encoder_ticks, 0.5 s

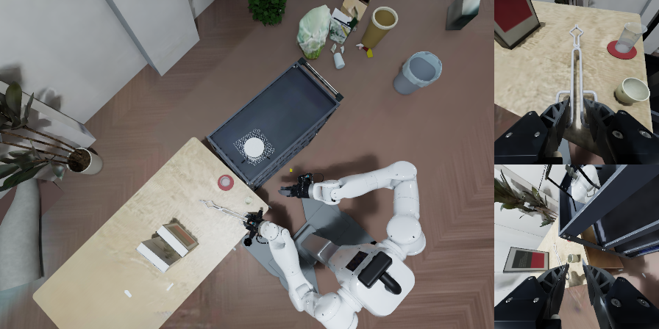R joints -50 -34 23 -121 128 -8 -36, 447 -34 155, 63 52 -58, -16 -64 -75, 22. L joints 86 -78 -71 -103 -60 42 69, 465 201 36, 58 25 -78, 39 -92 -1, 22. Camera 493 166 1544, 12 -12 -99, -71 -71 0
1481,1660,2309,676,3508,1955,1641,22,3028,1156,1246,871,1366,2531,2834,22

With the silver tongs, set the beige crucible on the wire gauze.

1451,1559,2273,658,3455,1830,1591,22,3064,1287,1201,720,1203,2644,2848,0
